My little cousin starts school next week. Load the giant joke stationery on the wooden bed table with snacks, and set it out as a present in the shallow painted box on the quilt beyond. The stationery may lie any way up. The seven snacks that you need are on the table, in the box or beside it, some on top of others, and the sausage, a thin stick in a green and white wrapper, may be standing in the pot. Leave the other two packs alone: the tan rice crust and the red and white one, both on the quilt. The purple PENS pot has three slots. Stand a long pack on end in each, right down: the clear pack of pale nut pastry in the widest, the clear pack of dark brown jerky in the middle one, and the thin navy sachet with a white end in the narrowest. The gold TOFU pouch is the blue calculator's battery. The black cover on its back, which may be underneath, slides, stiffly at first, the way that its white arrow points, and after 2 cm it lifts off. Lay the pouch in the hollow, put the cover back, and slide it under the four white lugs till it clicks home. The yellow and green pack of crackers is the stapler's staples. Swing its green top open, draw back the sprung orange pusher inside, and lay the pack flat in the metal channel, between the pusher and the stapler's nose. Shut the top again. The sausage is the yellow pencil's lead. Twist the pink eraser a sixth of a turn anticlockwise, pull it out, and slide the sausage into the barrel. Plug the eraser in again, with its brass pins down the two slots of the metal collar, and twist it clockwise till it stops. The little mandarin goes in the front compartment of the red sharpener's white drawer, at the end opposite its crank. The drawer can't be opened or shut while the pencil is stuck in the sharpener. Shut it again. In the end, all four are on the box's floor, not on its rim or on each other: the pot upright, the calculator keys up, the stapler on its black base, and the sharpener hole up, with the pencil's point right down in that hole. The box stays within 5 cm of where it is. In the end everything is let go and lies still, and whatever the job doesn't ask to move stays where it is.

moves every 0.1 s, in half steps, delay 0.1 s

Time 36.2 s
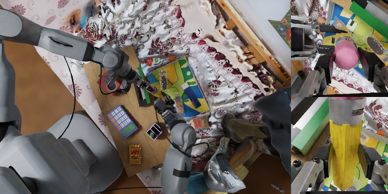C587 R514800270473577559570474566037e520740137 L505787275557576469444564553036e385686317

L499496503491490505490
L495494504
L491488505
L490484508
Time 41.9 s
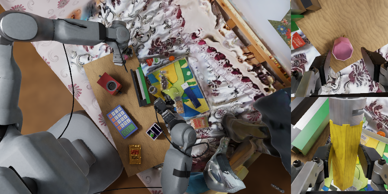C587 R514800270473577559570474566037e520740137 L472804317501600499400501506044e395681315

L521444418491476486500
L518458427491480488500
L519464431492482490500
L514476452495488493500
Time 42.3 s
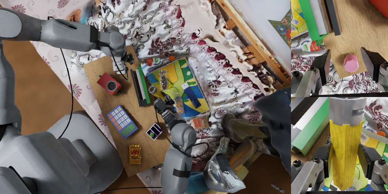C587 R514800270473577559570474566037e520740137 L476795304509599494401508490044e389677315

L514478450493490494500
L516474441492484495500
L521470430493482492500
L515478450495490493500
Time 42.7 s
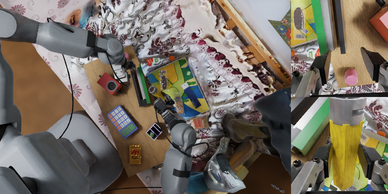C587 R514800270473577559570474566037e520740137 L479791293514599491403512478044e387676315

L511482449493490494500
L516478441491484493500
L518476427491484493500
L510486447494490496500
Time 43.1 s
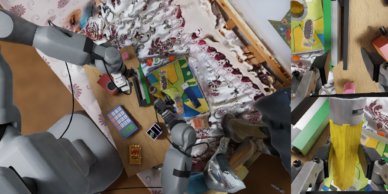C587 R514800270473577559570474566037e520740137 L482786282520597488407515466044e387677315

L512488445492490496500
L517486436492484495500e514492497
L519482425491484493500e519486493
L509488450494492496500
